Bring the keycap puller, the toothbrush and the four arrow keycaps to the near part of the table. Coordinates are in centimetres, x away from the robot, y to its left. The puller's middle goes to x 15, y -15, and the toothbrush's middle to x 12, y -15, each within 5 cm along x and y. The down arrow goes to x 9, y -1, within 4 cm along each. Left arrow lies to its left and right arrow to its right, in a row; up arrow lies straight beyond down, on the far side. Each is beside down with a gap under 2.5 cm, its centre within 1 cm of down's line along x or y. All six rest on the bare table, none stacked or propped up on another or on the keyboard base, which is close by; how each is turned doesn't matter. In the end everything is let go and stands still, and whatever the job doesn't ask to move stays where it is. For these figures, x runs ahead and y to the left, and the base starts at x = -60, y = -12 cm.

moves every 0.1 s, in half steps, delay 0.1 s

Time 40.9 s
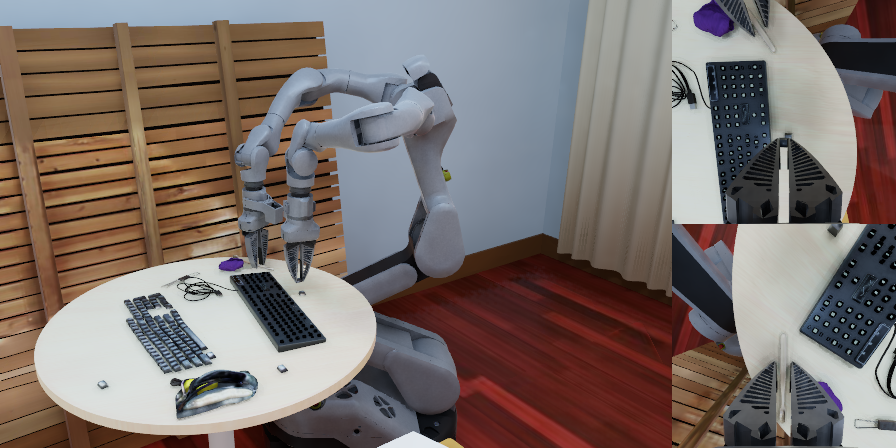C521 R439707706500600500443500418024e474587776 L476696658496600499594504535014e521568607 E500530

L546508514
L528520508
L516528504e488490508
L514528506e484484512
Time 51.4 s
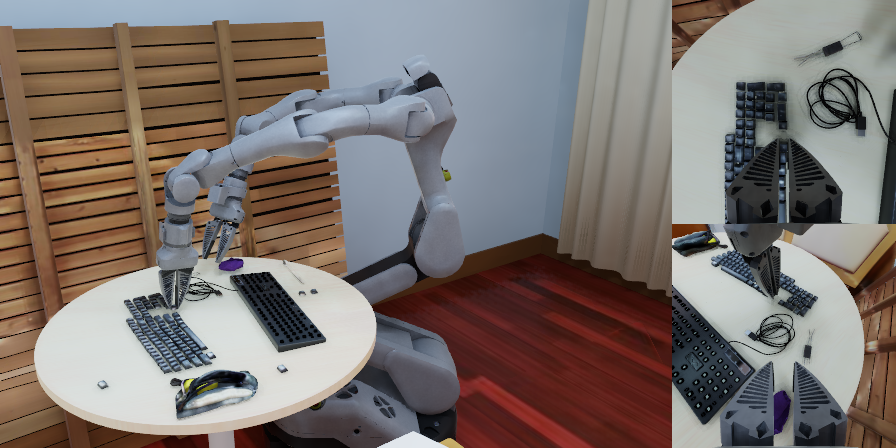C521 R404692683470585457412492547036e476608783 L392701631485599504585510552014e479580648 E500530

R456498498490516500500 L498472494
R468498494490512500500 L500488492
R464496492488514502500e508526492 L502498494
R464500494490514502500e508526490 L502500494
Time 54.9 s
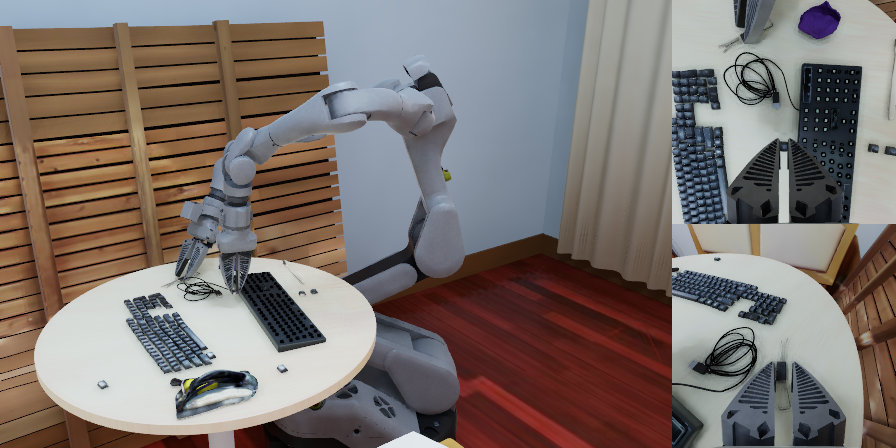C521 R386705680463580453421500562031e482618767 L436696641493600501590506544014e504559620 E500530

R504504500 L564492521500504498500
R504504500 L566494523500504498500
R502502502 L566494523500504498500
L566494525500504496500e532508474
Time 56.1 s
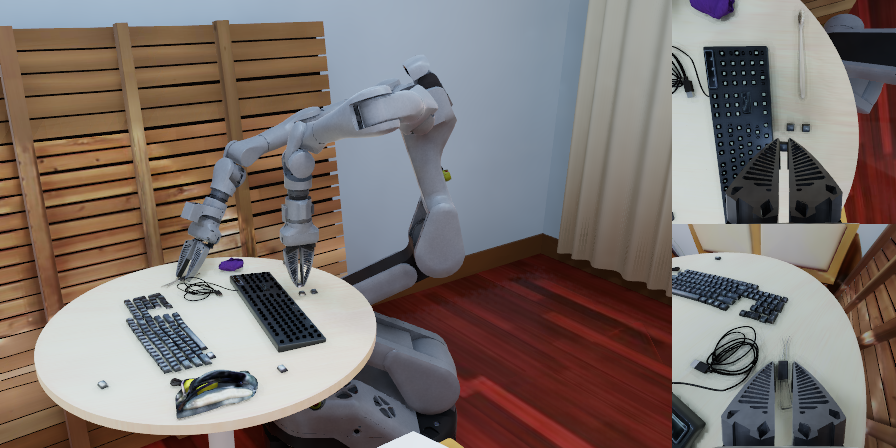C521 R386705680464581453421500562031e482619767 L477696652499600497593502536014e520559610 E500530

L556506519
L540504514500502498500e502490502
L522514508e486480514
L498520506
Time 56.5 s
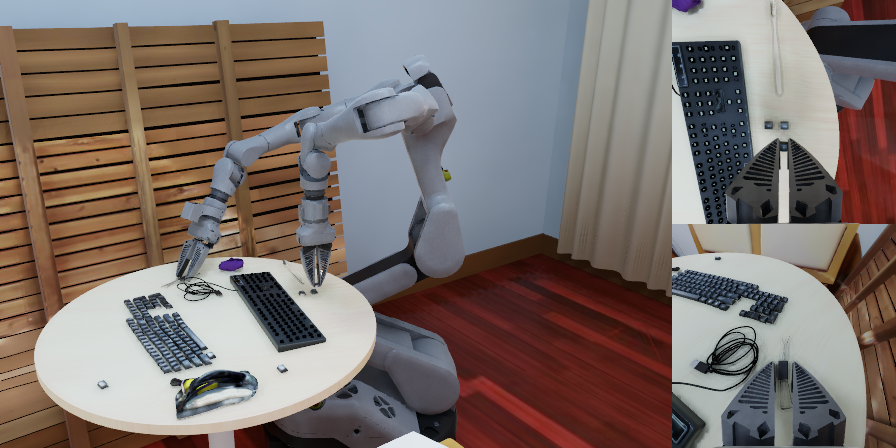C521 R386705680464581453421500562031e482619767 L486698654500600496594501534014e521560609 E500530

L498522504
L506522506
L504518506e482490512
L504512506e484484514
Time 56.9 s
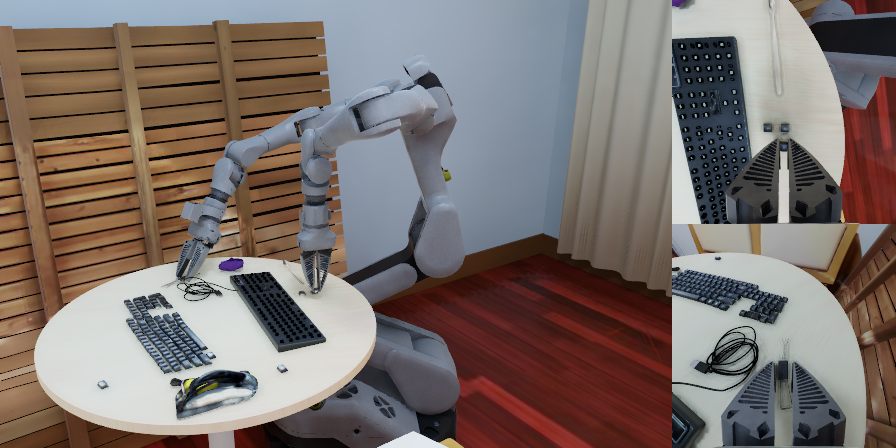C521 R386705680464581453421500562031e482619767 L487703654501600496594501534014e518560611 E500530

L492506504
L494506504
L500510504
L500510504
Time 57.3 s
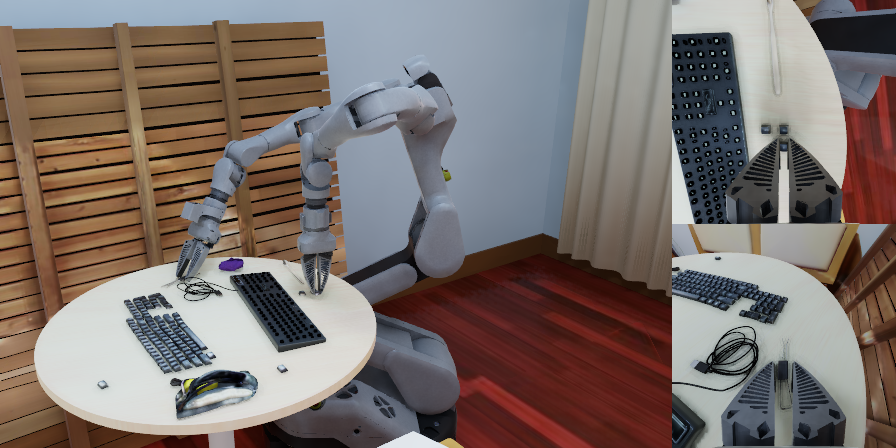C521 R386705680463581453421500562031e482619767 L486704654500600496594501534014e516559612 E500530

L498510504
L496508504
R500500500500498500495 L496504504502500500515
R500500500500498500495 L496500504502500500515
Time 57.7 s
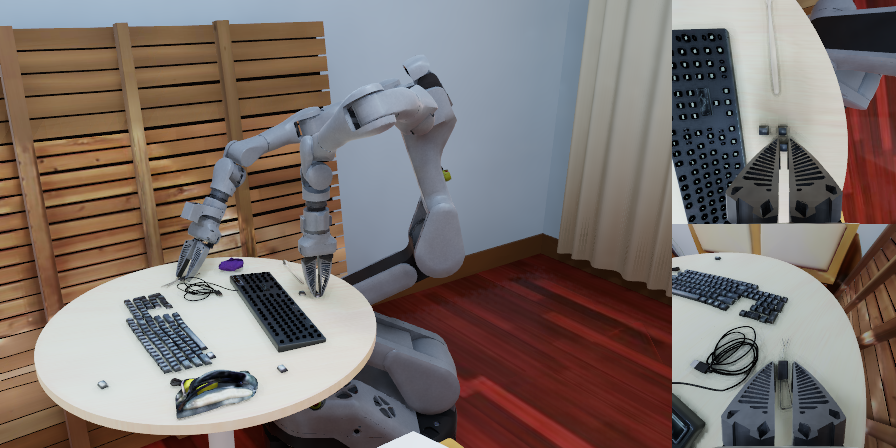C521 R386705680464581453421500561029e482619767 L486706654500600496594501534018e515559612 E500530

R500500500500500500492 L498500504502500500510
R500500500500500500492 L494498504
R500500500500500500492 L496498504
R500500498500500500492 L496498502
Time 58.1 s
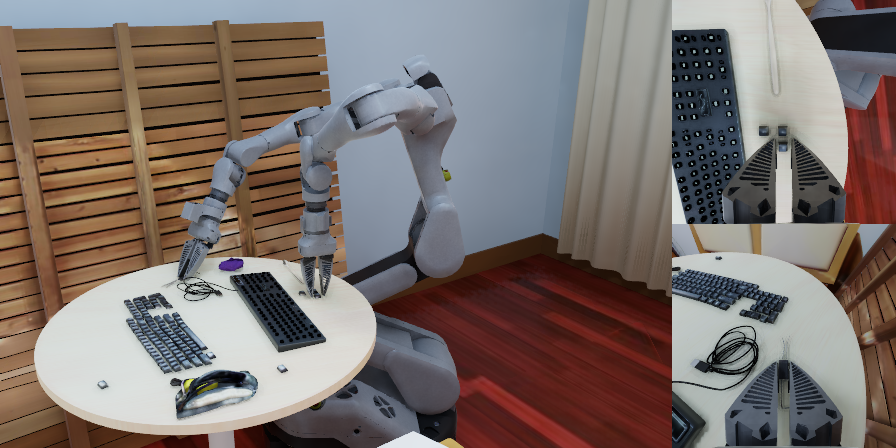C521 R386705680464581453421500561016e483619767 L486706655500600497594501534027e516559612 E500530

R500500498500500500493
R500500498500500500495
R500500498500500500495
R500500498500500500495
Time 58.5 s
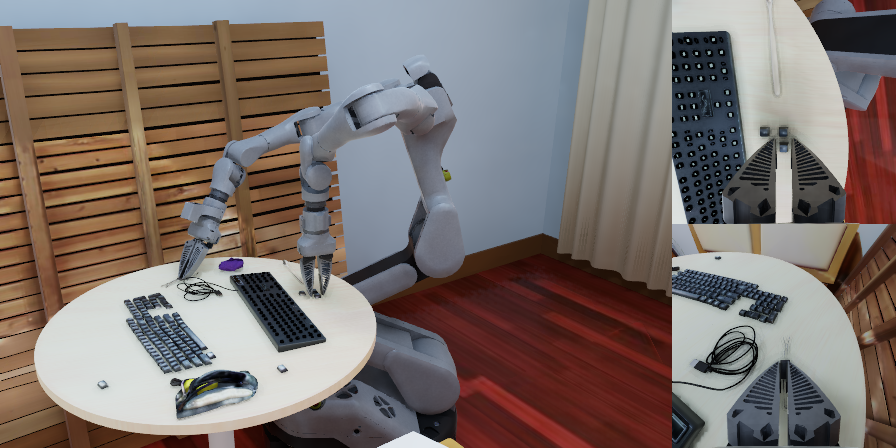C521 R386705680464581453421500561011e483619767 L486706655500600497594501534027e516559612 E500530

R502500498500500500495
R502500498500500500506
hold
hold
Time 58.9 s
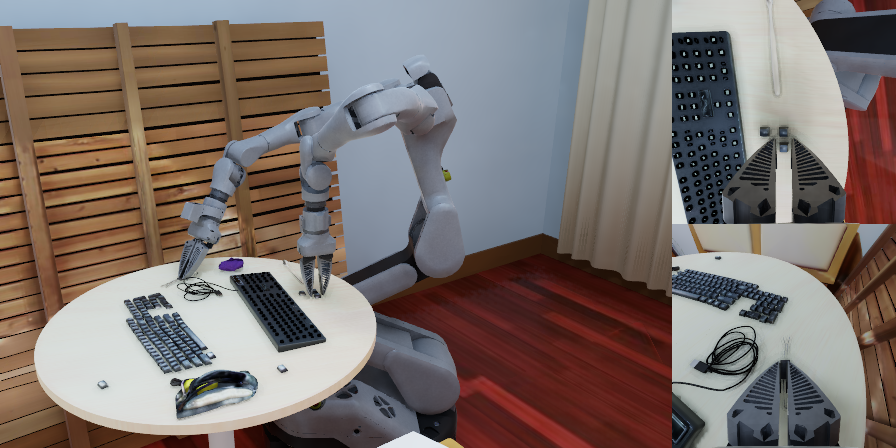C521 R386705680464581453421500561011e482618767 L486706655500600497594501534027e516559612 E500530

hold
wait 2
R502462500 L494466500
R504426500500498500500 L488432498
R518420502498486502500 L462440492500498504500
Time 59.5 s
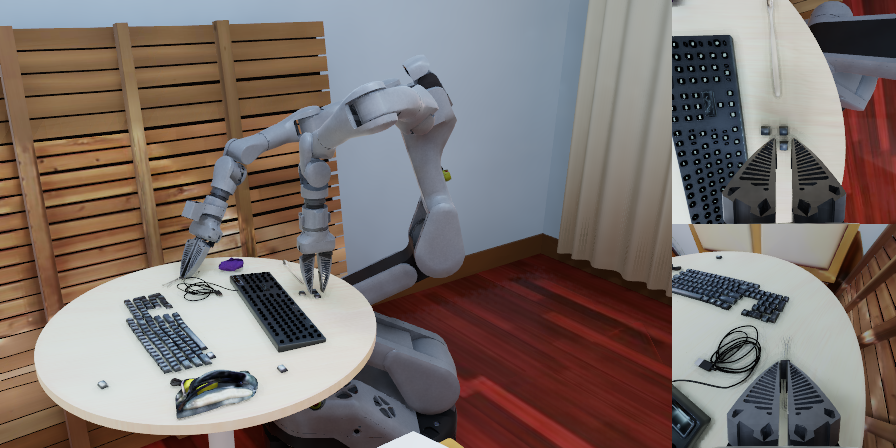C521 R388700680465581454421500561011e481617771 L486700655501600498594500534027e517557613 E500530

R538440506500478502500 L438464487500496506500
R556466511500472500500 L428484485500494504500
R564486511500468500500 L430496487500496504500
R562494513500466502500 L436504485500496504500
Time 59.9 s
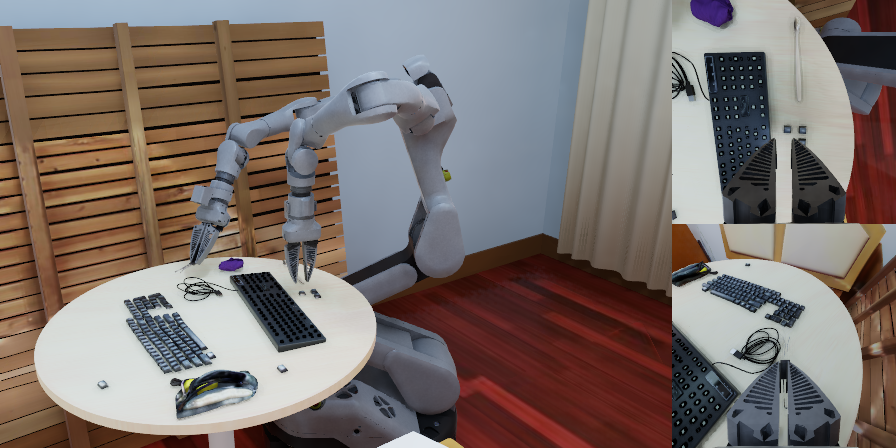C521 R402693681477582447409501541011e477612784 L470695652497600498593504537027e516552615 E500530

R562490509498466502500 L436504487500496502500
R562488509498466502500e502500546 L434504487502494502500
R562490507498466502500e504500540 L436504485502494504500e476512510
R570492503498466500500 L436504485e476514510
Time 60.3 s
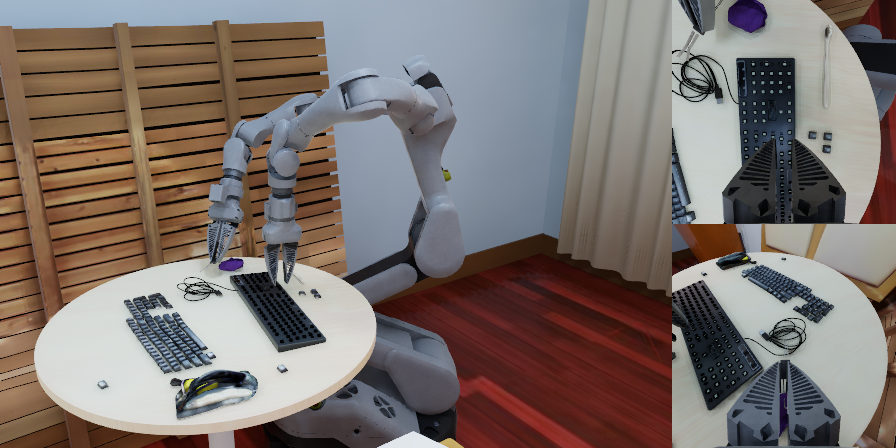C521 R414692682488581443402501521011e477611793 L457694650494600499591506540027e512552618 E500530

R570496507500466502500 L438506487500496502500
R564490505498466502500 L438508487500494502500
R564492507498464502500 L438506487502494502500
R564492507498464502500 L438506489502496502500
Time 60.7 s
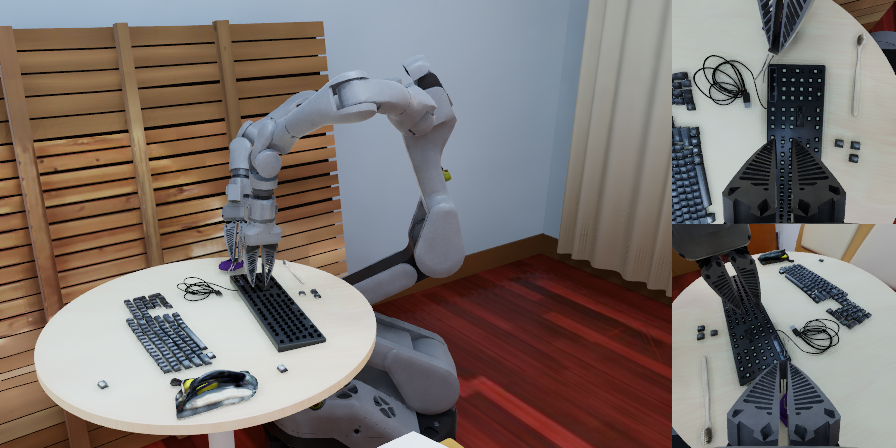C521 R429693684503581442400501496011e478610799 L444694647492600499590508544027e506553621 E500530

R566490505498466502500 L434506489502496504500
R568492505498466502500 L434506489502496502500
R570492507498464502500e504504510 L436506487500496502500
R568502507500470502500e506512510 L434506487500496504500e468524520
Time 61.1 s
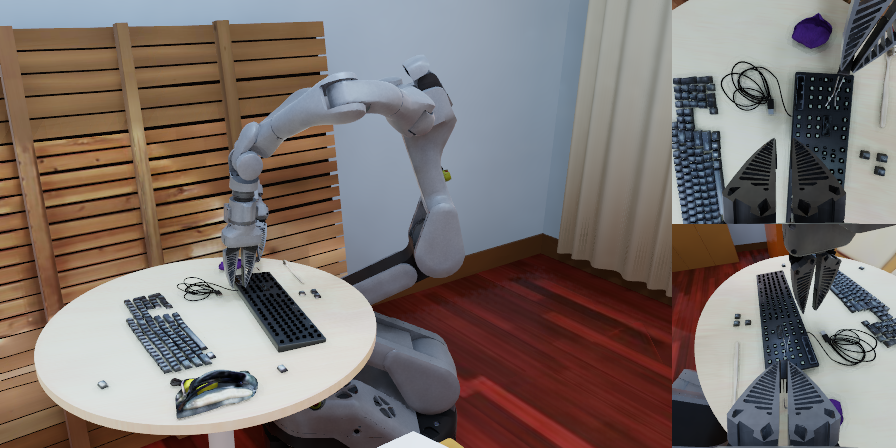C521 R444693686517581444404501472011e478609802 L429694644489599500588510547027e500555626 E500530

R568512503498476500500 L434506487502494504500e470528518
R568516501498478500500 L440510487502494502500
R550522504498486500500 L436508487500496502500
R534522502 L432508489500496502500
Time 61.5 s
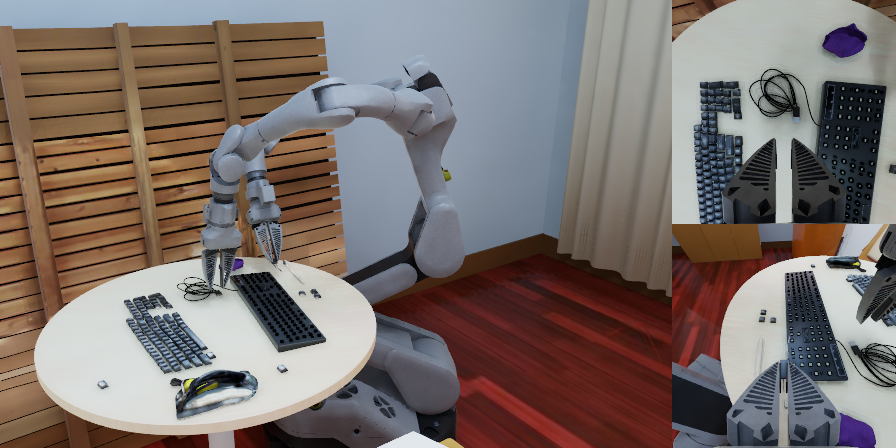C521 R456696687524581447409501459011e479611804 L415694641486599500586512550027e494559631 E500530

R524522502 L436508489502496502500
R514514500 L436510489502496502500
R504506502 L438512491
L448514494500498502500
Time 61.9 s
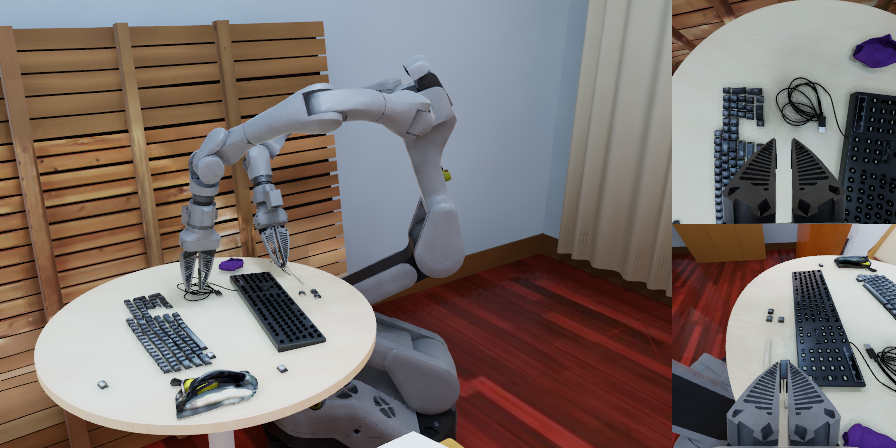C521 R460698687525580446409501459011e480612806 L401694638484599501584513553027e487564637 E500530

L462514498e478534520
L472516498
L482522496
L482518500
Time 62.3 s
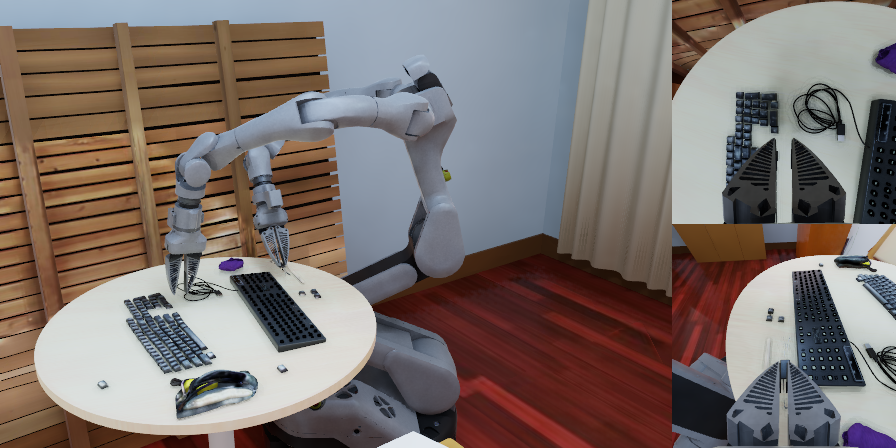C521 R459698687525581446409500459011e480612806 L394696637483599501583514553027e483570643 E500530

L484514502
L486512502
L490510502
L492510504
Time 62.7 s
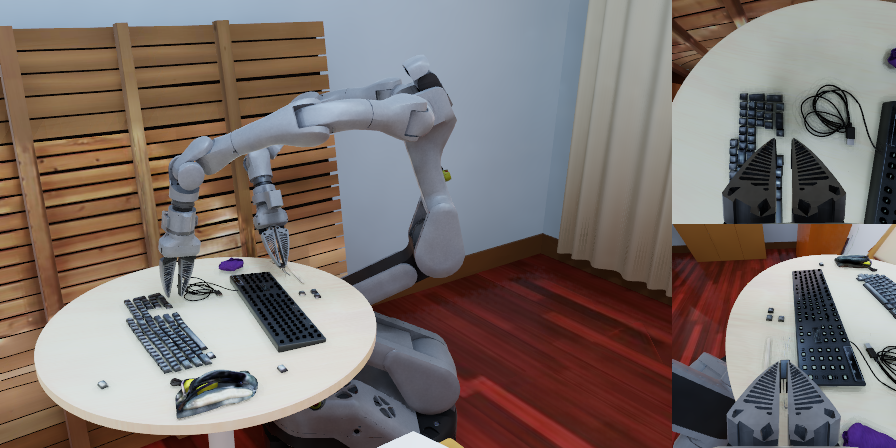C521 R459698687525581446409500459011e480612806 L391697636483599501583514553027e480574647 E500530

L492508504
L492508504
L492510502
L496508502
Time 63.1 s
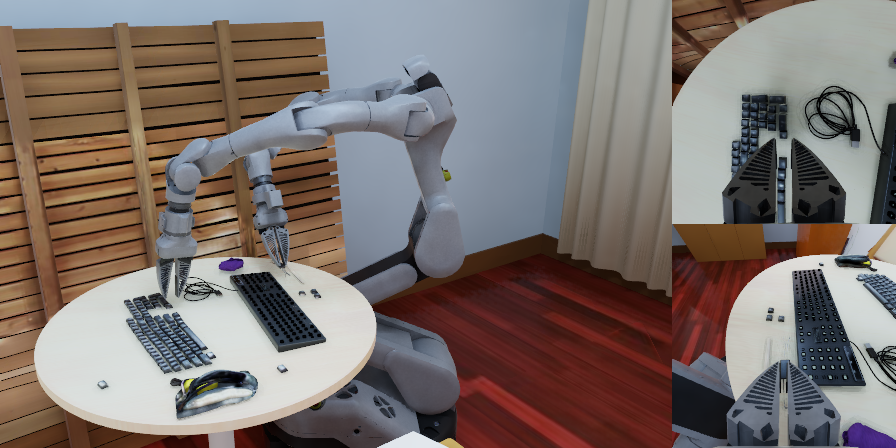C521 R459698687525581446409500459011e480612806 L389698636483599501583514553027e479576649 E500530

L500506504
L502504506
L502504504
L502504504
L502504504
L502502502
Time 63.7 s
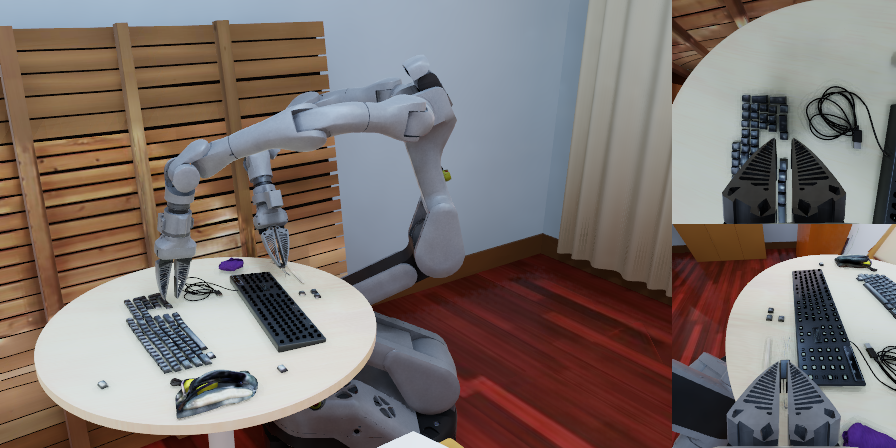C521 R459698687525581446409500459011e480612806 L388699636483599501584514553027e479577650 E500530

hold
hold
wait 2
R500514500 L496514500500498500500
R500530500 L494528502
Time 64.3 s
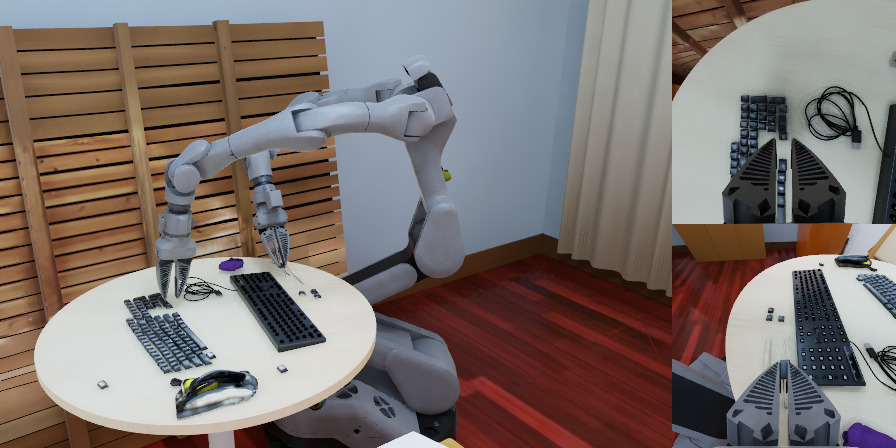C521 R459699687524581446409500459011e480613805 L388699636483599501583514554027e478578650 E500530

R502532500 L498534504
R504524498 L500530504
R504516498 L500522502
R502512500 L500516504
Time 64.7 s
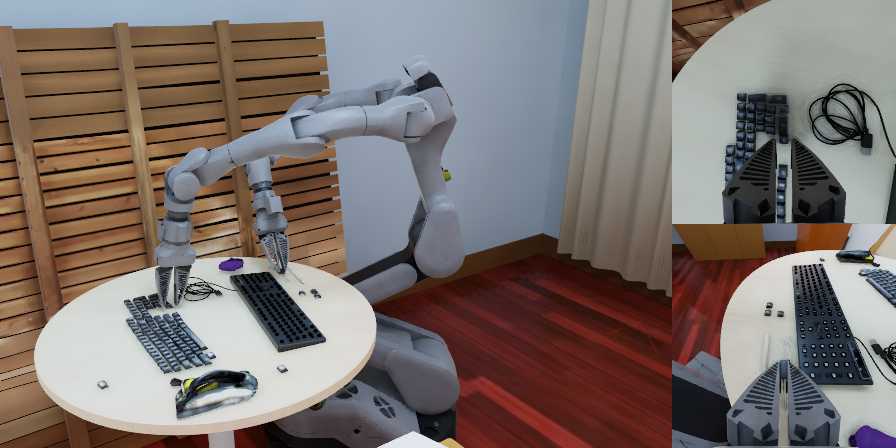C521 R459704687524581446409500459011e481615805 L388705636483599500583514554027e477582653 E500530

R502506500502500500517 L500508504502498500495
R502504500502500500517 L500502504502498500495
R502502502502500500510 L500502502500500500492
L500502500500500500492
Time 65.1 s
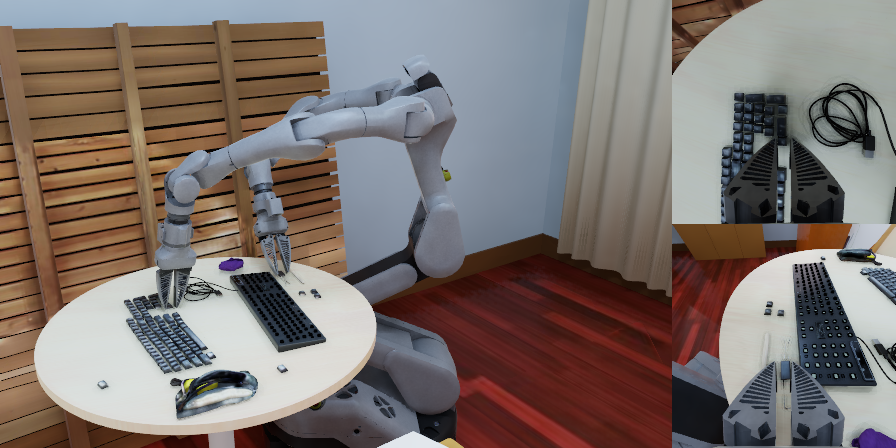C521 R459705687524581446409500459026e481615804 L388706637483599501583514554020e477583653 E500530

L500502500500500500492
L500500500500500500494
L500500502500500500494
L500500500500500500495
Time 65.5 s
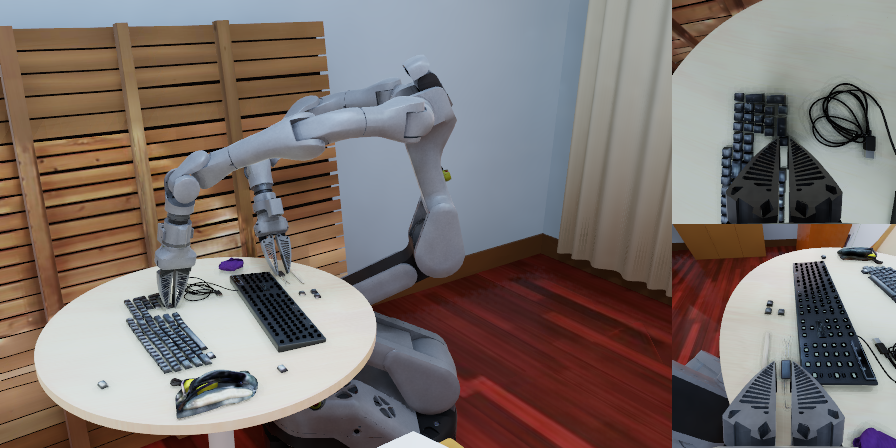C521 R459705688524581447409500459026e481615804 L388706637483599501583514554014e477584653 E500530

L500500500500500500495
L500500500500500500506
hold
R500478498 L500482500
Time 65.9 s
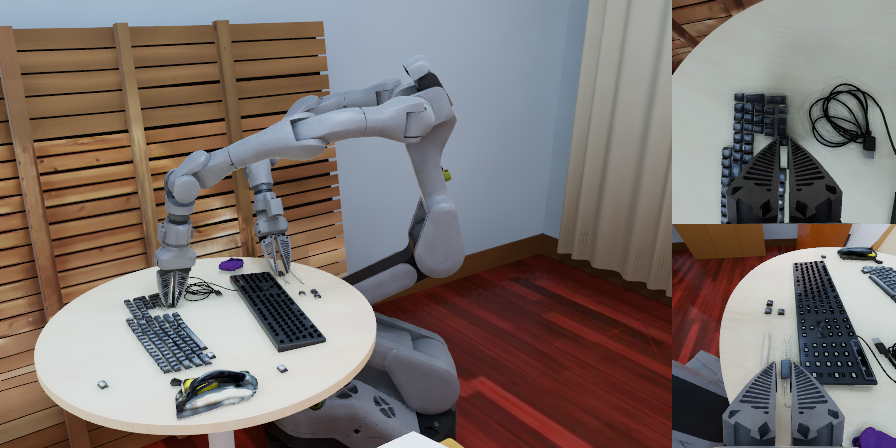C521 R459705688524581447409500459026e480614805 L388706637483599501583514554014e477582653 E500530

R500458498 L500462500
R498446500 L498452498
R496444498 L498452498
R496464498 L498470498
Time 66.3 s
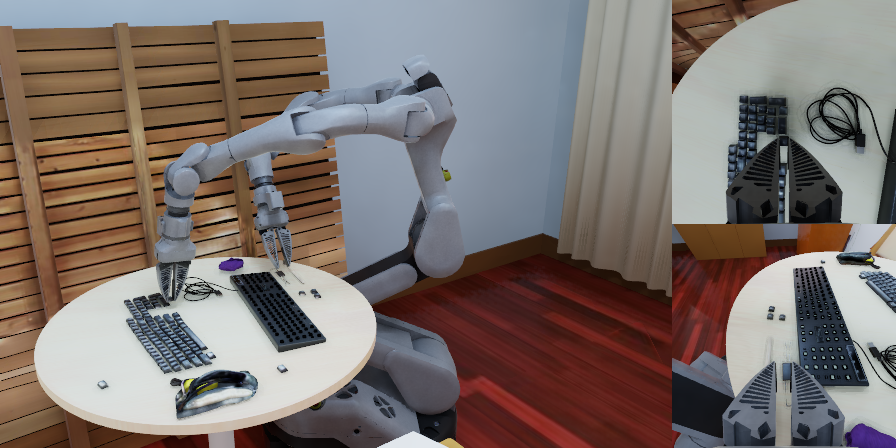C521 R460697688524582447409501459026e480612805 L388699637483599501583513554014e478579651 E500530

R496484498e502504504 L498486498
R498492498e504508504 L500496496
L500498496
L500498496
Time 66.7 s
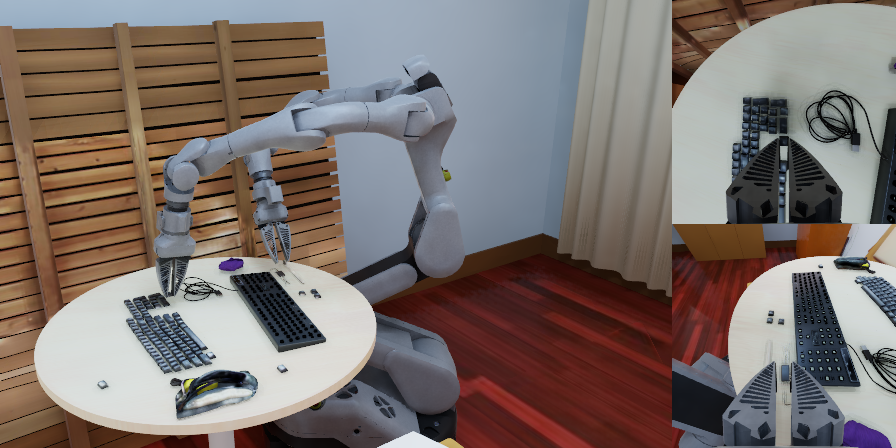C521 R460695687524581447409500459026e479611806 L388698638483599501583514554014e478577651 E500530

L500496496
L500498496
hold
hold
hold
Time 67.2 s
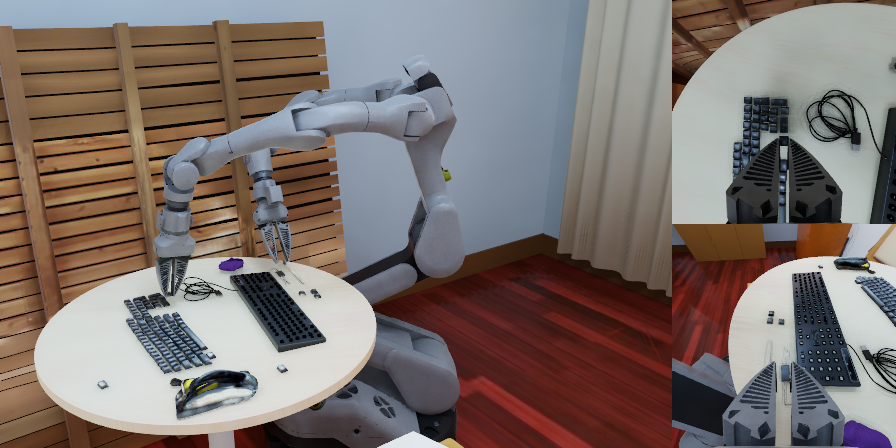C521 R459695688525581447409501459026e480611807 L389697637483599501583514554014e480574648 E500530

R482492524 L528492508
R466482548 L556486517500502498500
R462480544 L552480518
R460480544 L550486518502502500500
R460478550 L562492521500504498500
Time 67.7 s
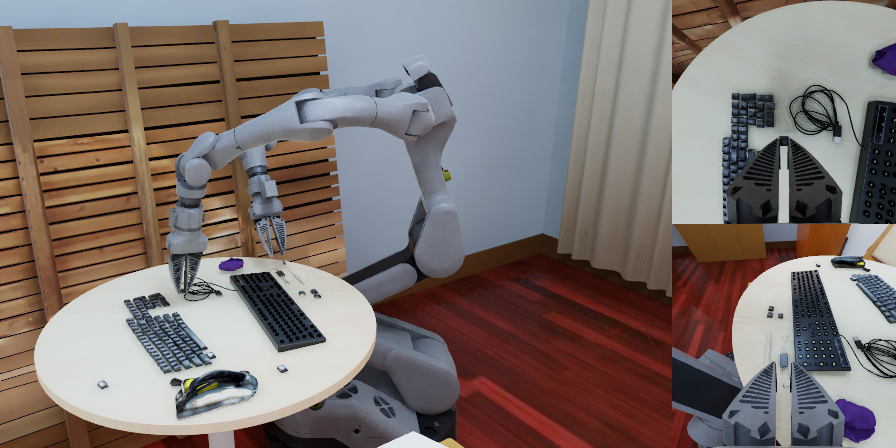C521 R454692696525581447409501459026e481609810 L399696640484599500584513552014e485568640 E500530

R455478554 L568494523
R470484536 L566494525500504498500
R482492518 L568496525500506498500
R490496510 L566496525502504498500e536492454
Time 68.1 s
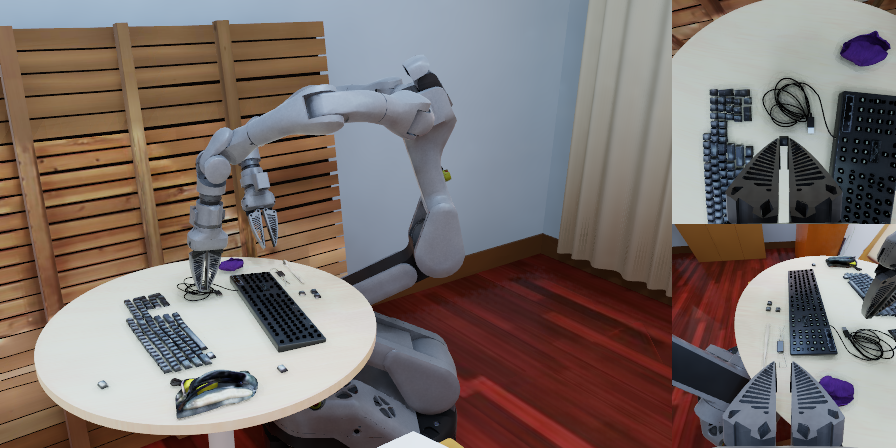C521 R448689703525581447409501459026e481608813 L413696644486599500586512549014e491562632 E500530

R494498506 L568496525502504496500e536496456
R496498502 L570498521500504496500
L566496523500504498500
L566496523500504498500
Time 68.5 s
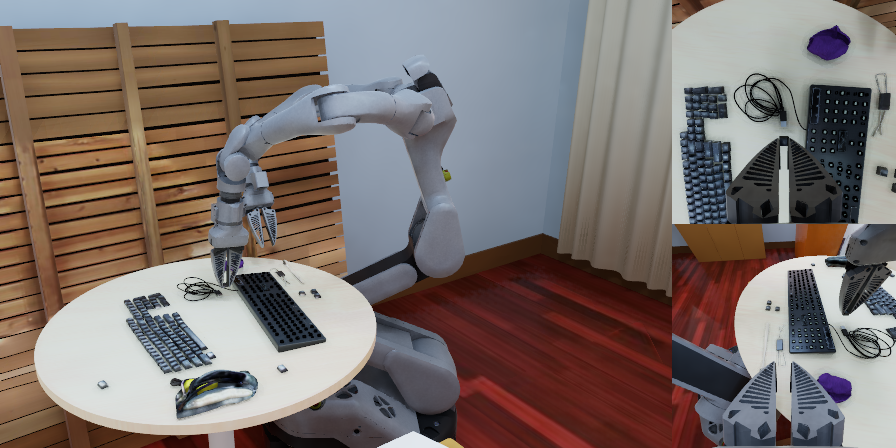C521 R448689704525581447409501459026e481607814 L427695649489599500588510546014e498561625 E500530

L570498523500504498500
L568498525500504496500
L568498525500504496500
L568498523500506498500
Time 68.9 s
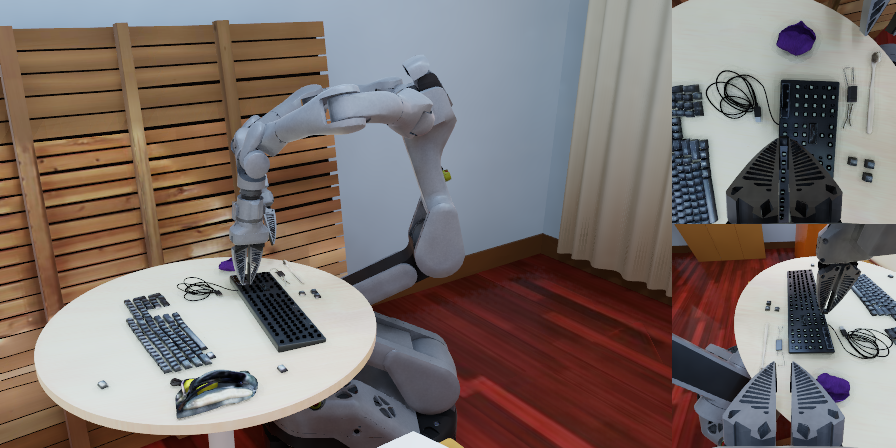C521 R447688704524581447409500459026e481607814 L440695653491600500590508543014e504560620 E500530

L570498523500506498500
L570496525500504496500
L570498525500504496500
L568498523500504498500
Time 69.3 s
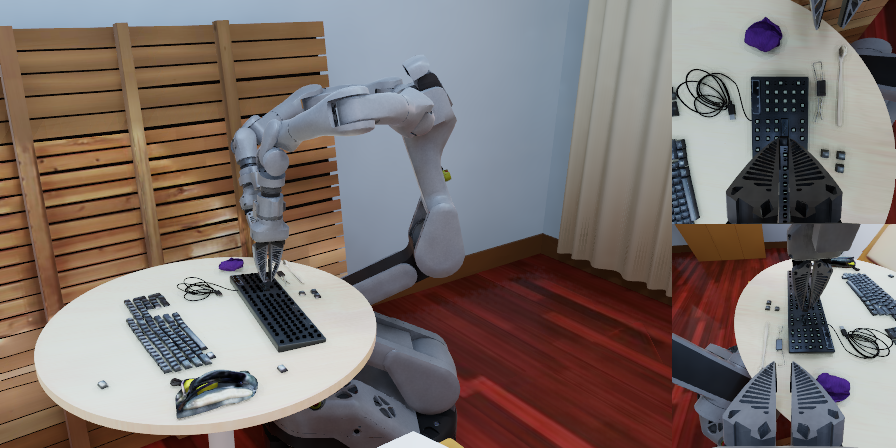C521 R447689704524581447409500459026e481607814 L457695658493600500592506540014e509560616 E500530

L568498523500504498500
L568498525500504496500
Re498490504 L568498525500506496500e510486500
Re498488504 L568502523500506496500e506484502
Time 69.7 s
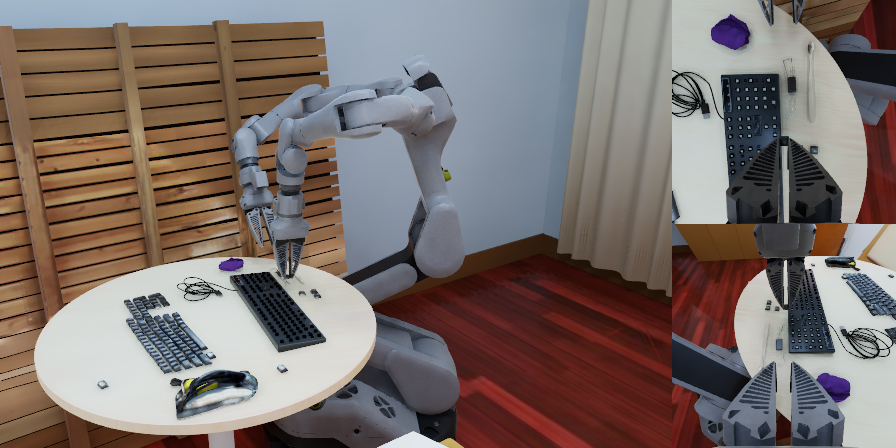C521 R448689705525582448409501459026e481607814 L471696661497600499593503537014e512561613 E500530

R498494496 L552498526
L550504522500504500500
L542506514e496486508
L524518508e486484516
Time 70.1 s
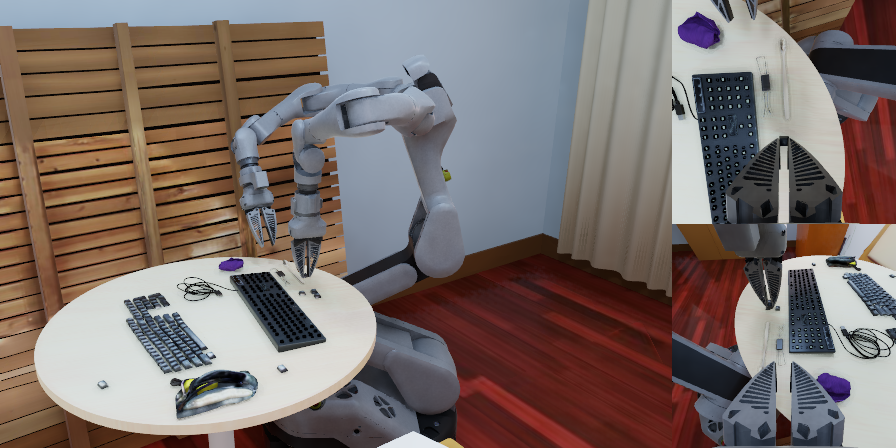C521 R447689704524581447409500459026e481606814 L482697665498600499594502535014e513560614 E500530

L498520510
L500522508502502500500
L508522506
L504520504e482490516
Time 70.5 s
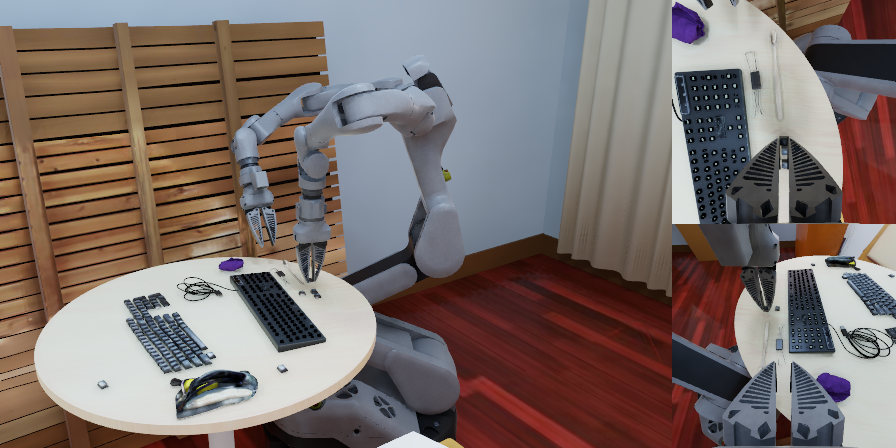C521 R447689704524581447409500459026e481606814 L483702666498600499594502534014e510558616 E500530

L502514502e484484520
L490504506
L492506504
L498510504
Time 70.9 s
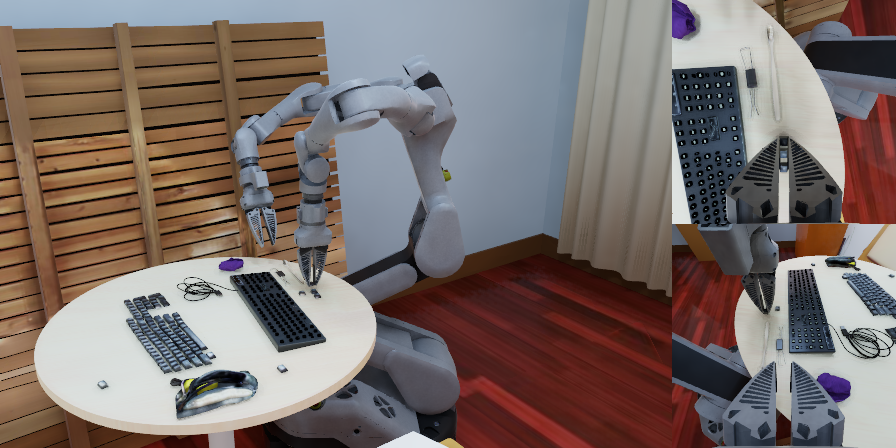C521 R447689704524581447409500459026e481606814 L482704666498600499594503534014e508557618 E500530

L500512504
L500512502e486496512
L498508502e488492512
L492500504500500502515
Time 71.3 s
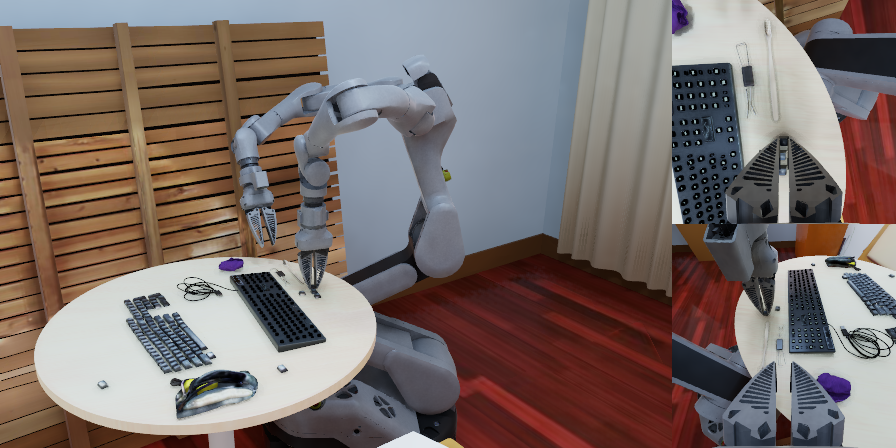C521 R447689704524581447409500459026e481606814 L483706666498600499594502533014e507557619 E500530

L496500504500500502515
L498500504500500500510
L500500506
L500500506
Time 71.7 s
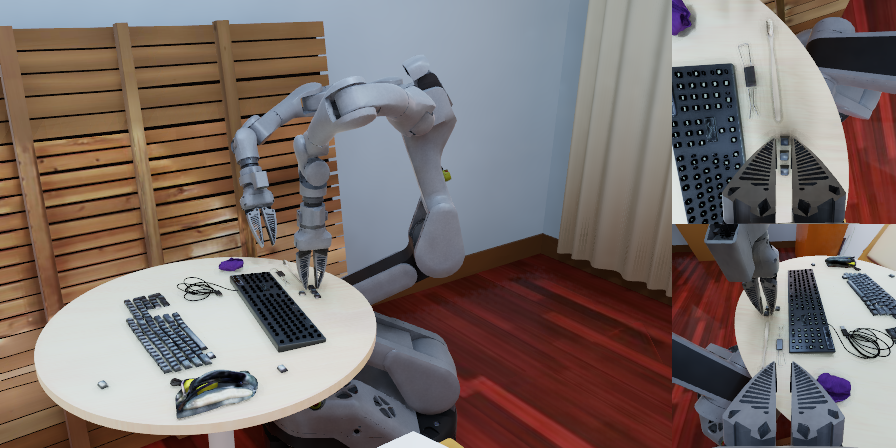C521 R447689704524581447409500459026e481606814 L482705666497600498594503533027e506556620 E500530

hold
hold
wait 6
L500480500
L500460498
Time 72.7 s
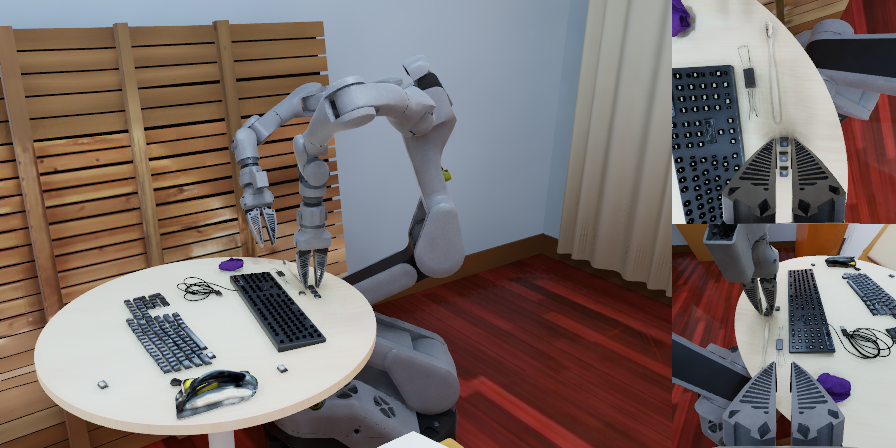C521 R447689704524581447409500459026e481606814 L482705666498600499594502534027e508555619 E500530

L508436474496500500500
L514422452490500498500
L511430440488500500500e554452493
L513444436488500500500
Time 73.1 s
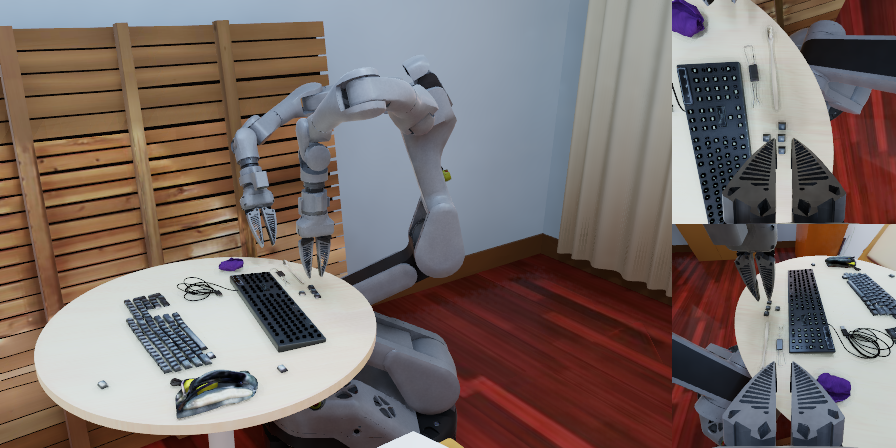C521 R447689704524581447409500459026e481606814 L486693659501600494594501534027e515549617 E500530

L500464464492502502500
L494484488
L498496496
L500498496
